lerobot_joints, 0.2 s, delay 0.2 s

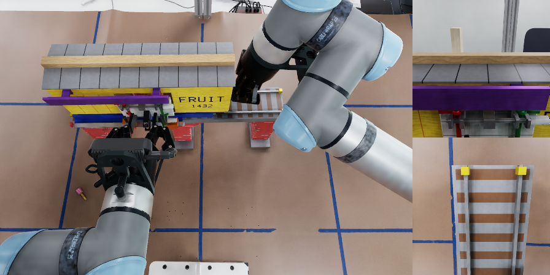R joints 46 -48 100 -93 127 -209, 508 -98 239, -1 26 -97, -100 -2 0, 21. L joints -6 -118 -124 -77 -26 -85, 413 106 304, 93 1 -37, 1 -100 -1, 44. Camera 188 -17 806, 35 -1 -94, -1 -100 1
{"right_j1.pos": 45.5, "right_j2.pos": -48.4, "right_j3.pos": 100.1, "right_j4.pos": -93.0, "right_j5.pos": 127.4, "right_j6.pos": -209.1, "right_grip.pos": 24, "left_j1.pos": -5.7, "left_j2.pos": -118.4, "left_j3.pos": -123.9, "left_j4.pos": -77.3, "left_j5.pos": -25.6, "left_j6.pos": -85.2, "left_grip.pos": 50}

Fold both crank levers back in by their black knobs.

{"right_j1.pos": 45.5, "right_j2.pos": -48.4, "right_j3.pos": 100.1, "right_j4.pos": -93.0, "right_j5.pos": 127.4, "right_j6.pos": -209.1, "right_grip.pos": 0, "left_j1.pos": -3.6, "left_j2.pos": -118.6, "left_j3.pos": -126.4, "left_j4.pos": -71.6, "left_j5.pos": -24.1, "left_j6.pos": -88.5, "left_grip.pos": 95}
